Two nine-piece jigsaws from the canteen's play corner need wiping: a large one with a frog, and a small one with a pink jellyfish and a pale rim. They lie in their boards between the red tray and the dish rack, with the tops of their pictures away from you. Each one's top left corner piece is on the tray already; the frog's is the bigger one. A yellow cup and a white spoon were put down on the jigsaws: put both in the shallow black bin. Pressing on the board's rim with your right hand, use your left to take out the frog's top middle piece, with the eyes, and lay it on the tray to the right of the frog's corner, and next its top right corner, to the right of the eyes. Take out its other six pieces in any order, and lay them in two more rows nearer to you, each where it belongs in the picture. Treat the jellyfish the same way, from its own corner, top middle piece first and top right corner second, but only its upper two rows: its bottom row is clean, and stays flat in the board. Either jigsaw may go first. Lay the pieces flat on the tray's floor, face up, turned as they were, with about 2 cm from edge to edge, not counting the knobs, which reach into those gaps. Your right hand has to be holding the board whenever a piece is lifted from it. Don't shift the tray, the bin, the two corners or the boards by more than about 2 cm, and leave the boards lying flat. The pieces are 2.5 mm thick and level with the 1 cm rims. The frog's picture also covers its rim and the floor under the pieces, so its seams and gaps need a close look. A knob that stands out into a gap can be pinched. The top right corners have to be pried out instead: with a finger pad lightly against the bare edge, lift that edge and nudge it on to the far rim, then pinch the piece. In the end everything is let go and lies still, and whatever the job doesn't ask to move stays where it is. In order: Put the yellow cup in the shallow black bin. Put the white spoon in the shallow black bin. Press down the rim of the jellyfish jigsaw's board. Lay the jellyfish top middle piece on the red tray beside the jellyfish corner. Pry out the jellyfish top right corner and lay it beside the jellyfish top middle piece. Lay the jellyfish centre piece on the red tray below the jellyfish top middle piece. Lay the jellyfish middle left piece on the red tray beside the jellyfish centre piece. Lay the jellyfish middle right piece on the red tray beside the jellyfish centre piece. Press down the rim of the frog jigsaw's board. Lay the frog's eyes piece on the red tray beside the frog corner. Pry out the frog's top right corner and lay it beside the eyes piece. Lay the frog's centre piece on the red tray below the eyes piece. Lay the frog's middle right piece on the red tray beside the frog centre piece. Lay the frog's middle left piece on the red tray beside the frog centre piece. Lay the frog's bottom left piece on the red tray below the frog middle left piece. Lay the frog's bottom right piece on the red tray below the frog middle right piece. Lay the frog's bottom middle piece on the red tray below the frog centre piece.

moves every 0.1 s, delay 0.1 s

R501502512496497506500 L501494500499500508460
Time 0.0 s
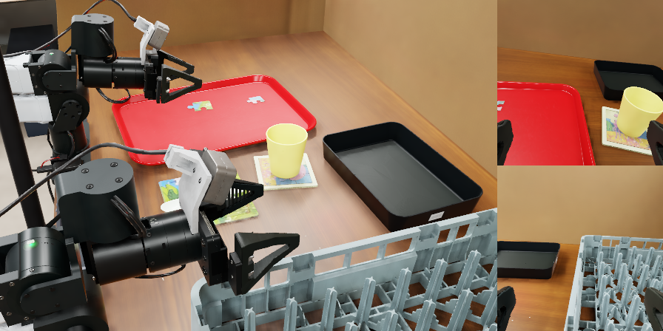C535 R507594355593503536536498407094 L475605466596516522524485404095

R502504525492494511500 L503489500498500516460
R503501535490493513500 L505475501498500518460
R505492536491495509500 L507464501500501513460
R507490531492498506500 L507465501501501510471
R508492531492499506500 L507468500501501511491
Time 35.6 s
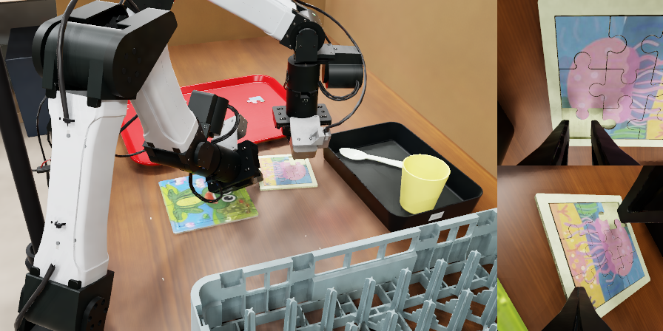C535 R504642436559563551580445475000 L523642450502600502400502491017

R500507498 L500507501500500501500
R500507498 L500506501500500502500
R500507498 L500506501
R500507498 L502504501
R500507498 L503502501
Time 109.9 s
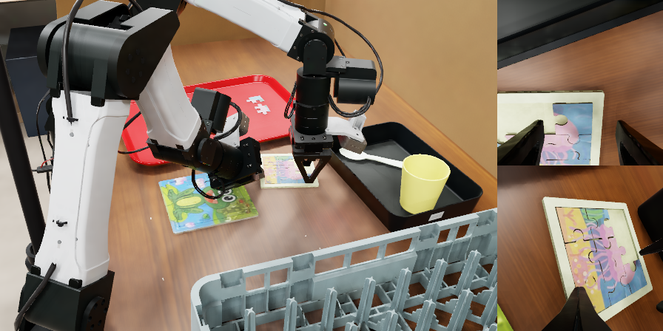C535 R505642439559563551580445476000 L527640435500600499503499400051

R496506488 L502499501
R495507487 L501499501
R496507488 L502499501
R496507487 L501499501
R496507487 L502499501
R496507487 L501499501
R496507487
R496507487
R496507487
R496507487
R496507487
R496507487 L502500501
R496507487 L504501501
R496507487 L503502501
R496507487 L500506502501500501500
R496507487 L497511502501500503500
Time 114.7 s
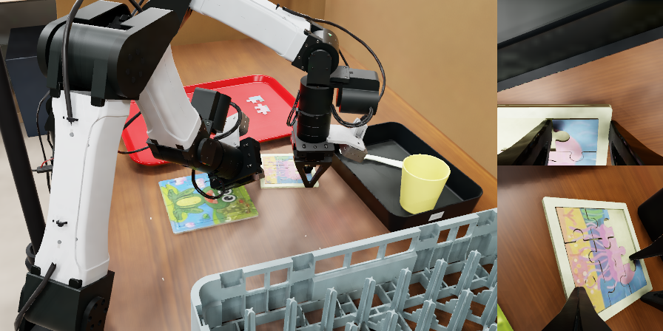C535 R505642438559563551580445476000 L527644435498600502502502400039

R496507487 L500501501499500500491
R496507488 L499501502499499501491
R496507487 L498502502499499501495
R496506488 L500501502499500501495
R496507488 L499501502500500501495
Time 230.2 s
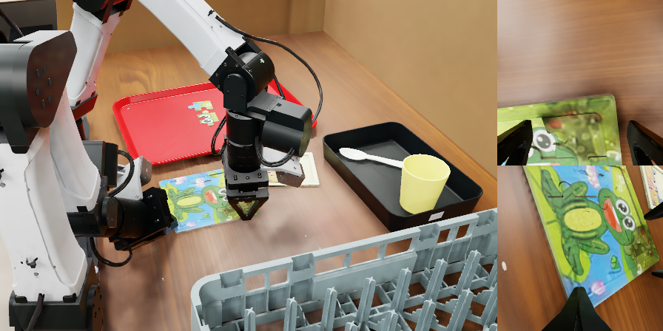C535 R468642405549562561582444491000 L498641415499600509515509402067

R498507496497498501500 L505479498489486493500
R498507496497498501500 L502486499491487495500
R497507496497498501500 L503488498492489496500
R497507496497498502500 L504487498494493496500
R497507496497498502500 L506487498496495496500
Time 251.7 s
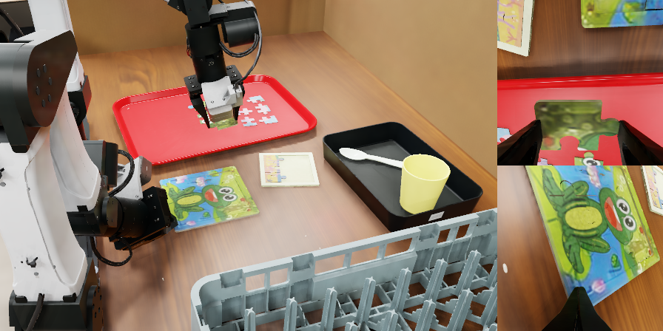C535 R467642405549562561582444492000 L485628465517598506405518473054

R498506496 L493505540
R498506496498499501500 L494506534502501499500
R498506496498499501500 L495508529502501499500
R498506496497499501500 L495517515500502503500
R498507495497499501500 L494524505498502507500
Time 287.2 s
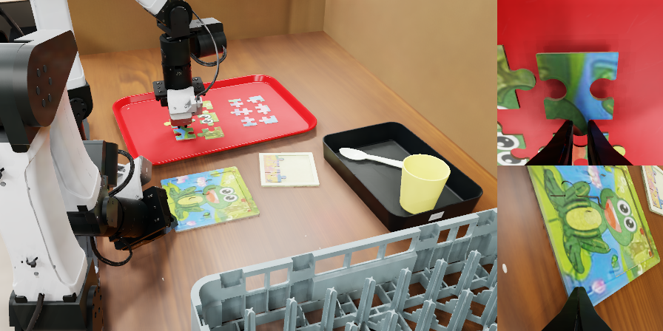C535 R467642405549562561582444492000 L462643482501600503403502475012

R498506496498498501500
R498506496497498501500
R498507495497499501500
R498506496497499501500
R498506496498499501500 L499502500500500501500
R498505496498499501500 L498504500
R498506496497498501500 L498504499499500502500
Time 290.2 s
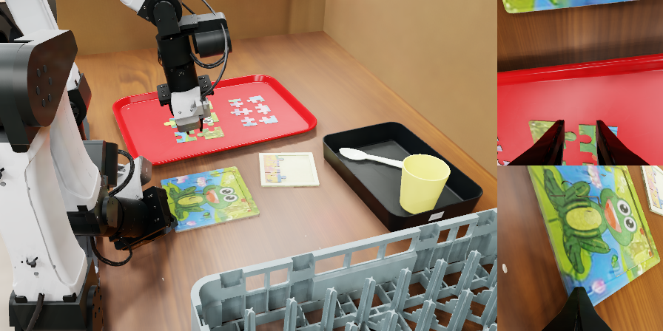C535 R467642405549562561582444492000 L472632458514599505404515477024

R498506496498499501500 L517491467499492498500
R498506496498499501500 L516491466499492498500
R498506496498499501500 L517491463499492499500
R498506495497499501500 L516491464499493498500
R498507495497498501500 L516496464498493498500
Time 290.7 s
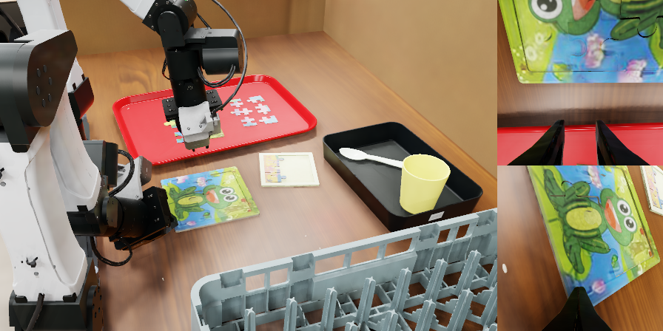C535 R467642405549562561582444492000 L476632442511599502404511475024

R498506496498499501500 L516500465498493498500
R498506496497498501500 L514503466498493499500
R498507495497499501500 L514500472498494497500
R498506496498498501500 L514499476497494497500
R498506496498498501500 L514500479497495497500
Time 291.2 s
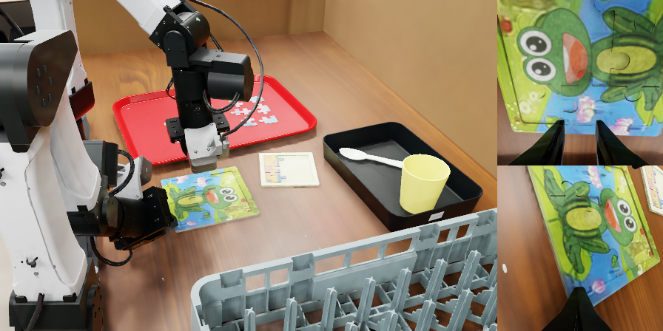C535 R467642405549562561582444492000 L478636431507600502405507471024

R498507495497499501500 L513500480496496497500
R498507495497499501500 L511499482497497497500
R498507495497499501500 L511496485497497497500
R498506496497498501500 L509497489498497498500
R498506496498499501500 L508498492499498498500
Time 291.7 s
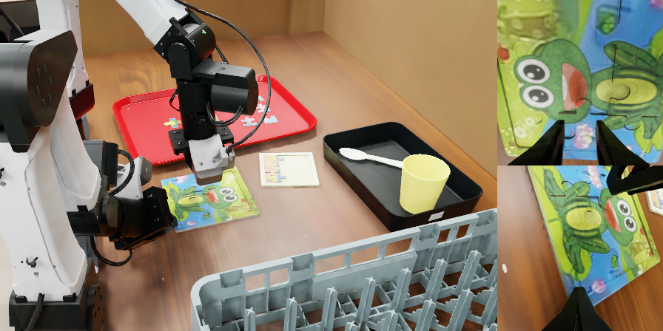C535 R467642405549562561582444492000 L479639428505600500405505468024

R498506496498499501500 L507499493499499499500
R498506496497499501500 L507500493
R498507495497498501500 L507500493499499499500
R498506496498498501500 L507497493
R498506496497498501500 L507495494
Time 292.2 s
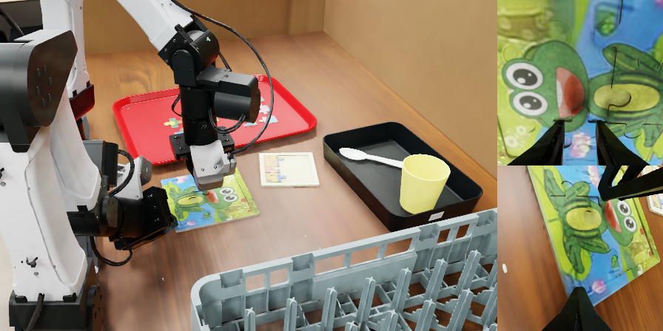C535 R467642405549562561582444492000 L478642428502600501405502468024

R498507495497499501500 L508493493499499497500
R498506496497498501500 L509493493499499496500
R498506496498498501500 L509493493499499496500
R498506496498498501500 L508493494499499496500
R498507495497498501500 L507493495499499497500
R498507495497499501500 L506495497
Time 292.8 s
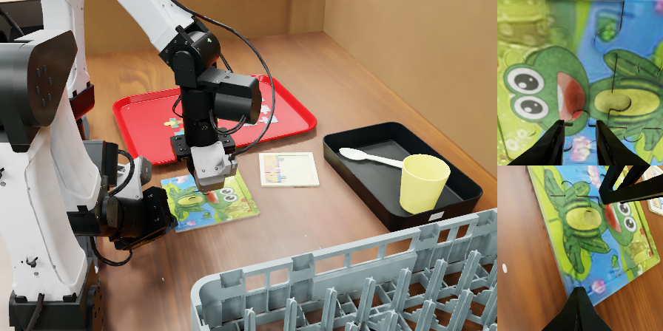C535 R467642405549562561582444492000 L479641426503600500406503467024

R498507495497498501500 L504496498
R498506495497499501500 L501498499
R498507495497499501500
R498506496498499501500
R498506496498498501500
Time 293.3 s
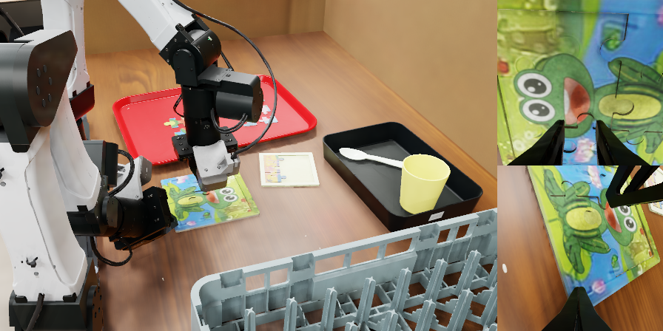C535 R467642405549562561582444492000 L480640426505600500406504467024

R498506496497499501500
R498507495497498501500
R498506496498498501500
R498506496497499501500
R498507495497499501500
R498506496498499501500
R498506496498499501500
R498506496497499501500 L500502501501500500500
R498507495497499501500 L499505501501500502500
R498506496498499501500 L497508501502500503500
R498506496498499501500 L496510502502500504500
R498506496497499501500 L495513502502500505500
R498507495497499501500 L494515503503500506500
R498506496498499501500 L494516503503500506500
R498506496498498501500 L494515503503500506500
R498506496497499501500 L496511502502500504500
R498507495497498501500 L497508502502500503500
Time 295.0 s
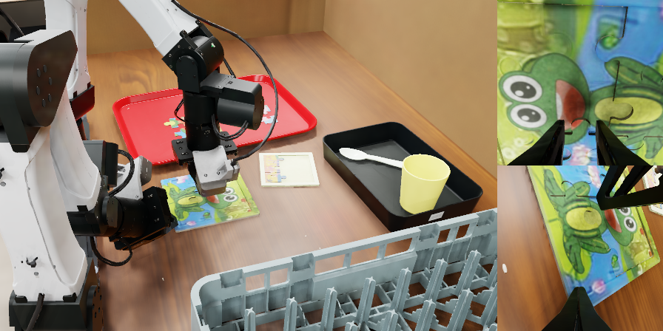C535 R467642405549562561582444492000 L479643426501600501406501467024

R498506496498498501500 L498506502
R498506496497499501500 L498506502
R498507495497499501500 L498506502
R498505496498498501500 L498507502
R498506496498498501500 L498507502
R498506496497498501500 L498506502
R498507495497498501500 L498504501
R498506496497499501500 L499502501
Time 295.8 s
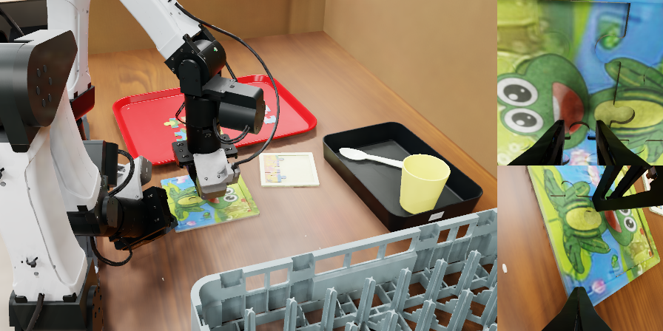C535 R467642405549562561582444492000 L479644426499600502406500467024

R498506496497499501500 L498502501
R498506496498499501500 L498502501
R498506496498499501500 L498502501
R498506496497499501500 L498502501
R498507495497498501500 L498502501
R498505496498499501500 L498502501
R498506496498499501500 L498502501500500501485
R498506496498499501500 L498502501500500501485
R498506496497499501500 L499502501500500500493
R498507495497499501500 L499502501
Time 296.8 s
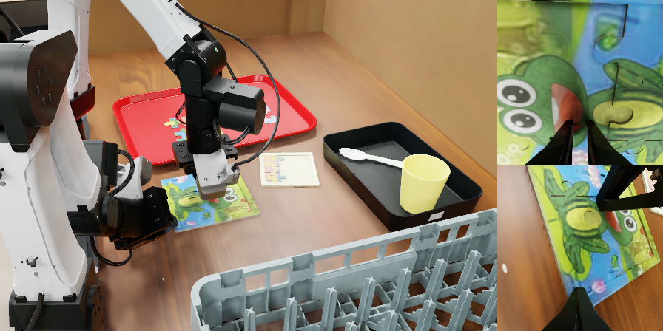C535 R467642405549562561582444492000 L479644426499600502405500467012

R498506496498498501500 L499502501
R498506496498498501500 L499502501
R498507495497499501500 L504489499498500495500
R498507495497499501500 L509476497496500490500
R498506495497499501500 L512466496495500487500
R498506496497499501500 L513459495494500484500
R498506496498499501500 L511463496494500486500
R498505496498499501500 L507469497495500488500
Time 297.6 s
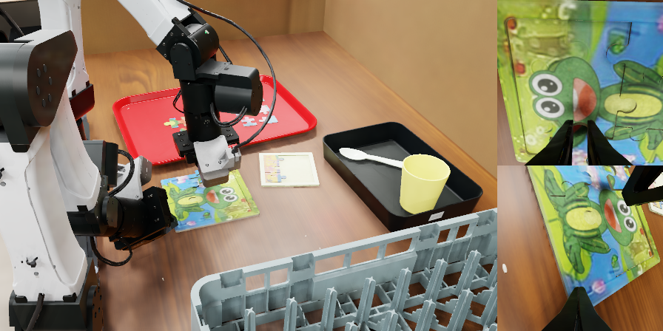C535 R467642405549562561582444492000 L482637425510600499406509467012

R498506496498499501500 L504479498496500492500
R498506496498499501500 L502485499497500495500
R498506496497499501500 L500490499498500496500
R498507495497498501500 L500491499498500497500
R498505496498498501500 L500491499498500497500
R498506496497499501500 L500491499498500497500
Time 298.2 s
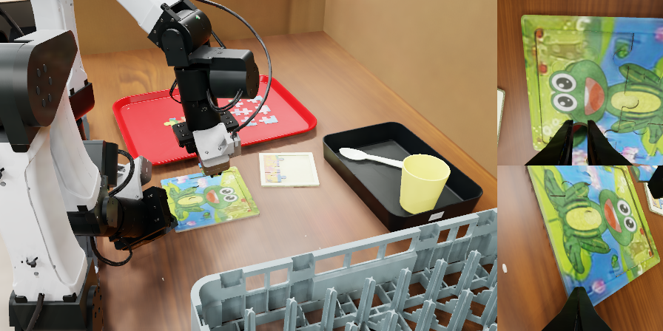C535 R467642405549562561582444492000 L484632425516599497407514467012

R498507495497499501500 L500492499498500497500
R498506496498498501500 L499495499
R498506496498499501500
R498507495497499501500
R498507495497498501500
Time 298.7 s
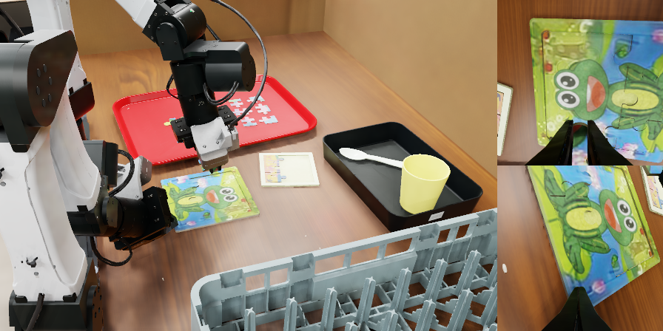C535 R467642405549562561582444492000 L484630425518598496407516467012

R498506496497498501500
R498506495497498501500 L496497512501500501500
R498506496497499501500 L492494525502500501500
R498506496498499501500 L489494537503501502500
R498506496498499501500 L488495542504502502500
R498506496497499501500 L486498543504504502500
R498506495497498501500 L486499542504505502500
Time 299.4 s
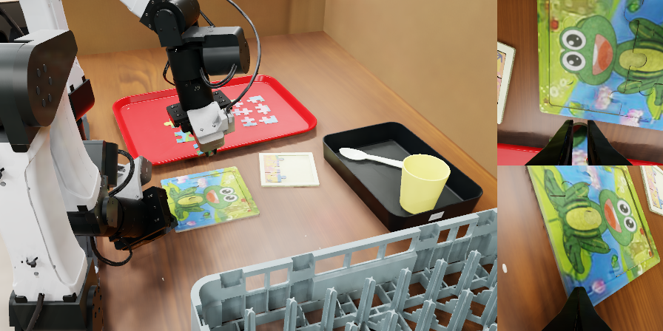C535 R467642405549562561582444492000 L481628436518598499409516463012

R498505496498499501500 L485500542504506503500
R498506496498499501500 L485501542503506503500
R498506496498499501500 L485502542503506503500
R498506496497499501500 L484502541503507503500
R498507495497499501500 L484502539503507503500
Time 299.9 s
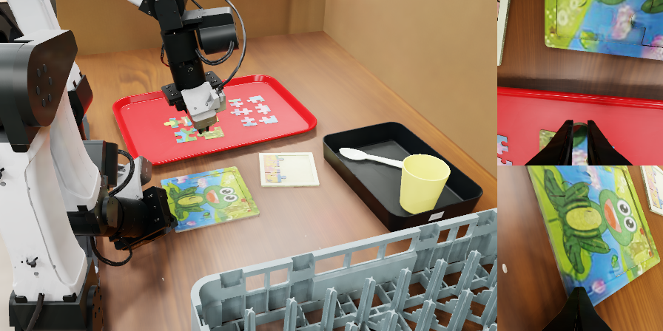C535 R467642405549562561582444492000 L476628457518598504409518462012

R498505496498498501500 L484501539502507503500
R498506496498498501500 L484501539502507503500
R498506496497499501500 L484502539502507503500
R498507495497499501500 L484502538502508504500
R498506496498498501500 L484502538502508504500
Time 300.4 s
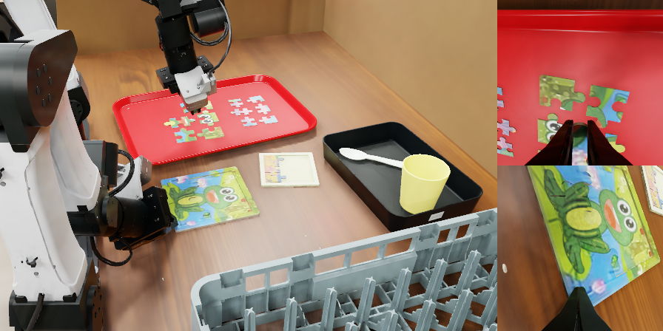C535 R467642405549562561582444492000 L470628475516598508409518463012

R498506496498498501500 L485502538502508504500
R498507495497499501500 L487506539502507503500
R498507495497499501500 L489509540501507503500
R498507495497498501500 L491511541501507503500
R498506496497499501500 L496507529501507502500
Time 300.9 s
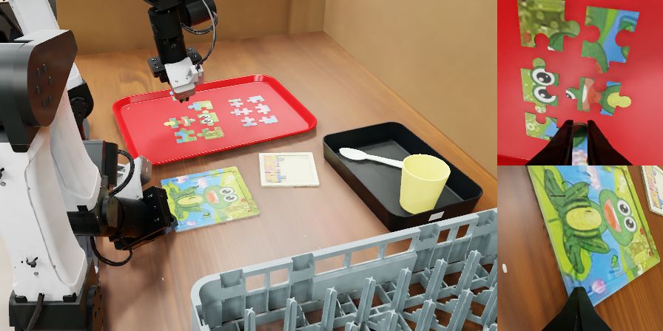C535 R467642405549562561582444492000 L462631491512599510408515463012

R498506495497498501500 L499508526502507501500
R498506496498499501500 L500509526503506501500
R498506496498499501500 L499510521502505502500
R498506496497498501500 L497513510498505504500
R498507495497498501500 L496515504496504506500
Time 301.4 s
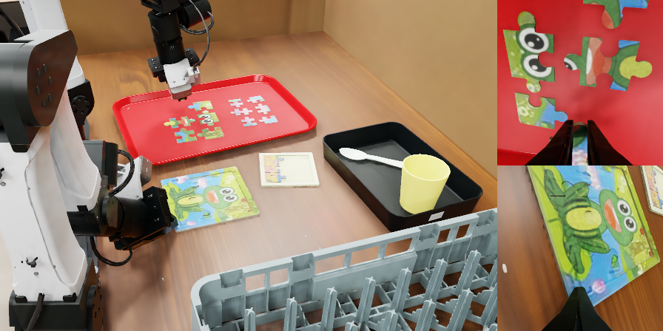C535 R467642405549562561582444492000 L461634498511599512407515467012

R498506496498499501500 L496517502495503506500
R498506496497499501500 L497515502496502505500
R498507495497499501500 L498512502497502504500
R498506496498499501500 L498511501497501504500
R498506496498499501500 L497511501496501505500
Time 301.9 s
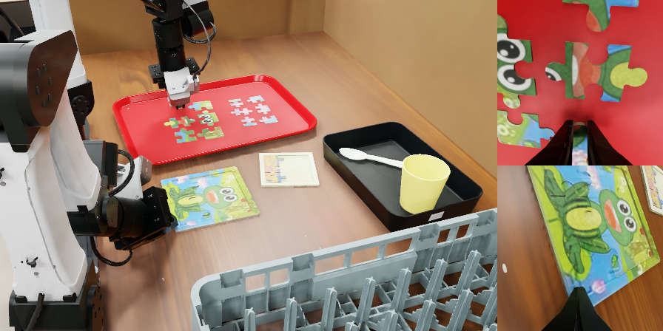C535 R467642405549562561582444492000 L460639497506600507406508468012

R498506496497499501500 L497511500496501505500
R498507495497499501500 L498508502497501503500
R498506496498498501500 L499506503498501503500
R498506496498498501500 L499506502498501503500
R498507495497499501500 L499505502498501502500
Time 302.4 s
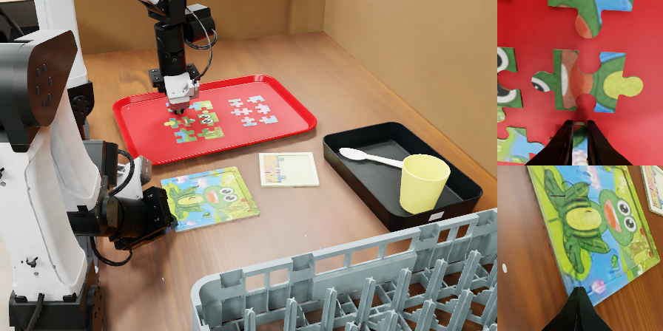C535 R467642405549562561582444492000 L459642496503600504405504468012

R498507495497498501500 L500504503
R498507495497498501500 L500503503
R498507495497499501500 L500503503
R498507495497498501500 L500503503
R498506496497499501500 L500503503
R498506495497498501500 L501501503
R498506496498498501500 L502500503
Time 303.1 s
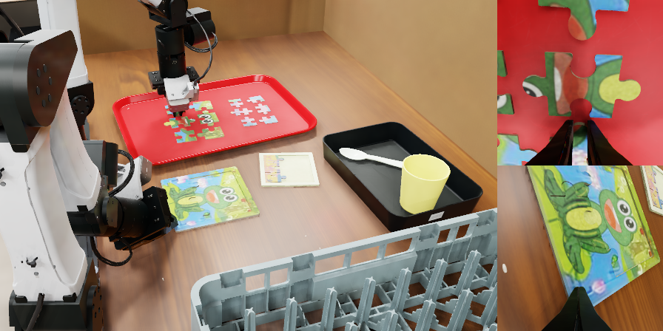C535 R467642405549562561582444492000 L458643496501600502405502468012

R498506496498499501500 L502499503
R498507495497499501500
R498507495497498501500
R498506496497499501500
R498506495497498501500
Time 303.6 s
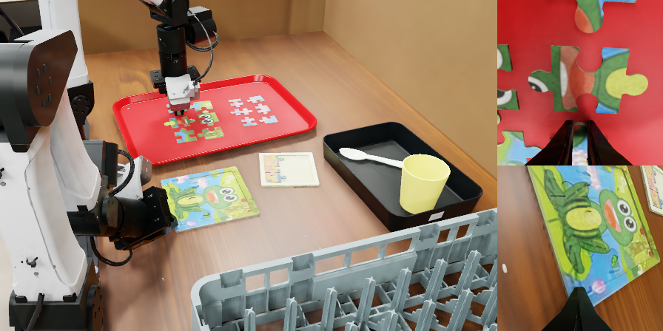C535 R467642405549562561582444492000 L459643497502600503405502469012

R498506496498499501500
R498506496498499501500 L499502499499500501500
R498506496497498501500 L499504498
R498507495497498501500 L499505498499500502500
R498506496498499501500 L498505497
R498506496497498501500 L498504497499500502513
R498507495497498501500 L497504497498500502513
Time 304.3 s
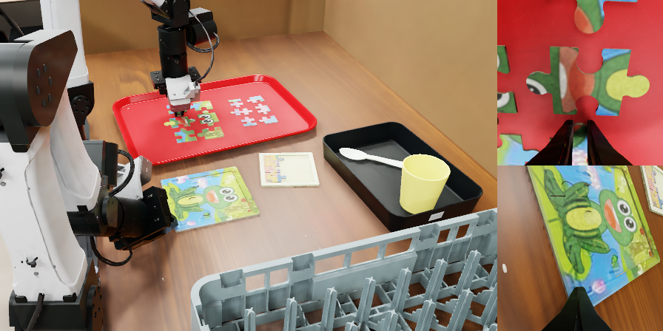C535 R467642405549562561582444492000 L459644497501600502405501469016

R498506496498499501500 L497504496499500502508
R498506496497499501500 L497504497
R498507495497499501500 L497504497
R498506496498499501500 L496504496
R498506496498499501500 L501491501503500498500
R498506496497499501500 L505478505507500493500
R498507495497499501500 L508468509511500490500
R498506496498499501500 L510461510513500488500
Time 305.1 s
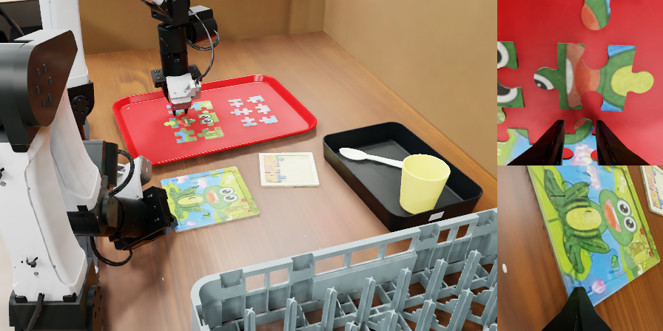C535 R467642405549562561582444492000 L460641498504600505405505469024

R498506496498499501500 L506467507511500490500
R498506496497499501500 L504473505509500492500
R498507495497499501500 L503483494504492495500
R498506496498499501500 L502491484500484497500
R498506496498499501500 L504495471497477498500
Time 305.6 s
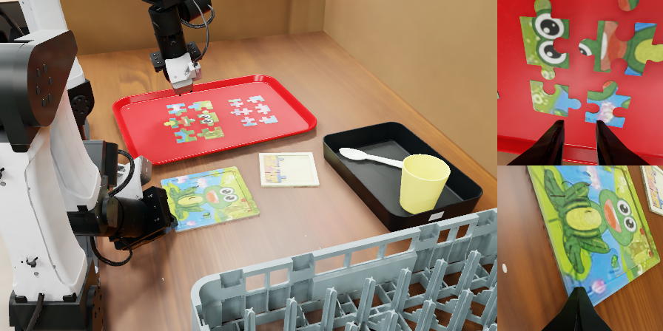C535 R467642405549562561582444492000 L464631500515598515407519468024

R498506496497499501500 L504496463496473499500
R498507495497499501500 L505496460496470498500
R498506496498499501500 L505496461496468498500
R498506496498499501500 L505496461496466498500
R498506496497499501500 L505496461496466497500
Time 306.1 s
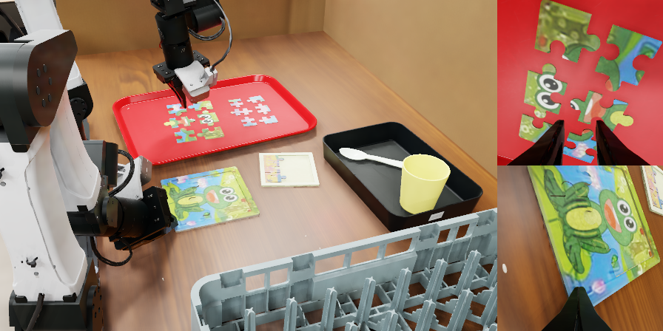C535 R467642405549562561582444492000 L468631482510599511421515441024

R498506495497499501500 L505497461496466497500
R498506496498499501500 L504496461496465497500
R498506496498499501500 L504497461496465498500
R498506496497499501500 L505496462496465498500
R498506495497499501500 L506496462496465497500
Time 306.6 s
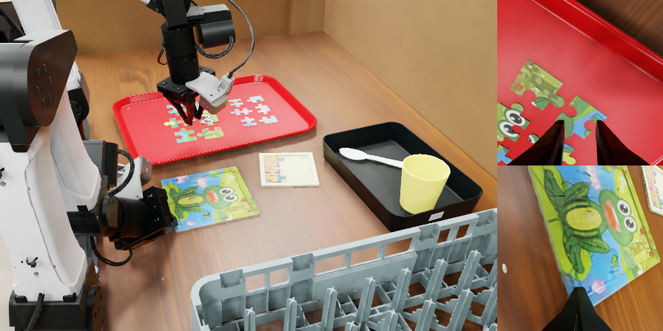C535 R467642405549562561582444492000 L471631466508599507442510419024

R498505496498499501500 L508496462496465497500
R498506496498499501500 L509496462495465497500
R498506496498499501500 L511495462495466497500
R498506496497499501500 L513495461494466497500
R498507495497499501500 L514496459494466497500
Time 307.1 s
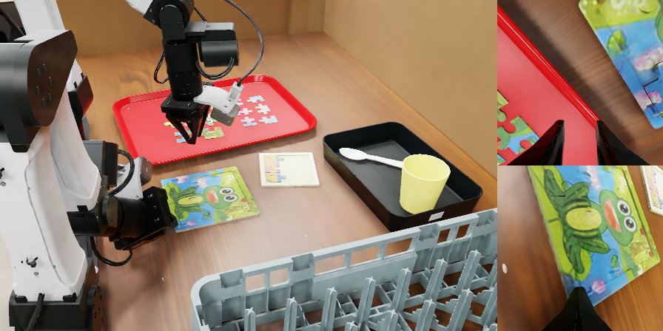C535 R467642405549562561582444492000 L473632450506600504473506404024

R498505496498499501500 L512503462494468497500
R498506496498499501500 L511506467494471497500
R498506496498499501500 L511506472495475496500
R498506496497498501500 L507503481496481497500
R498507495497499501500 L506503484496481497500
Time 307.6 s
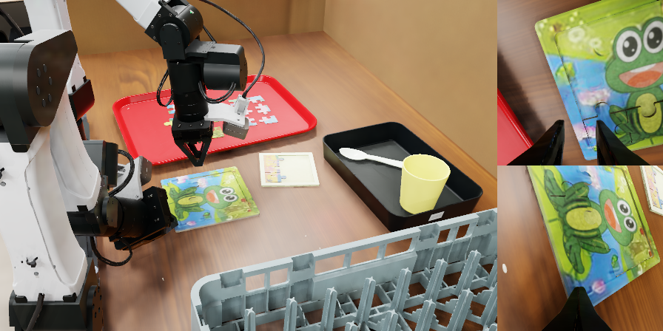C535 R467642405549562561582444492000 L477635436506600501506500400024

R498506496498498501500 L506503486495481497500
R498506496498498501500 L504504486495482498500
R498507495497499501500 L501503490497486499500
R498507495497498501500 L498505494498491501500
R498507495497498501500 L496507497500494502500
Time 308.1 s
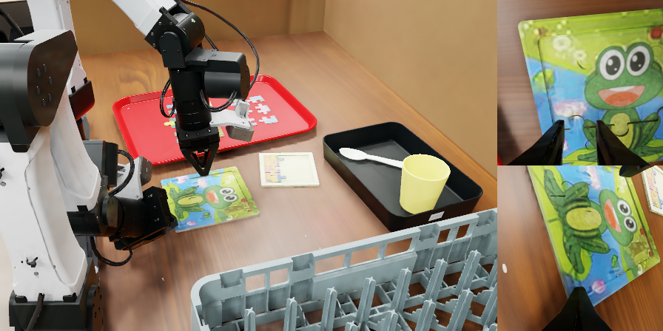C535 R467642405549562561582444492000 L479637432507600498523496403024

R498507495497498501500 L496508498500497503500
R498507495497499501500 L496508498500498503500
R498507495497499501500 L496506498
R498506495497499501500 L498503498
R498506496497498501500 L499501499
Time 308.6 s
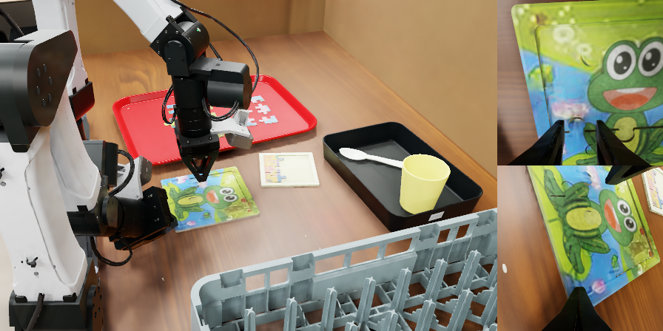C535 R467642405549562561582444492000 L478640432503600499525498403024

R498506496498498501500 L498501499
R498506496498498501500 L497501499
R498506495497499501500 L498501499
R498507495497499501500 L497501499
R498506496498498501500 L498500499
R498506496498498501500 L498500499
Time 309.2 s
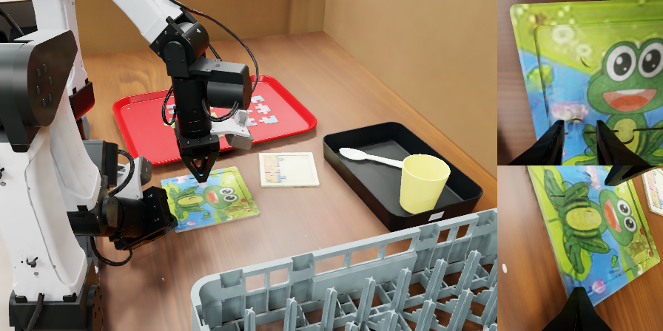C535 R467642405549562561582444492000 L478640432503600498526498403024

R498507495497498501500
R498507495497499501500
R498507495497499501500 L501498500
R498507495497499501500 L501498500
R498506496497498501500 L501498500
R498506496498499501500 L501498500
R498506496498498501500 L501498500
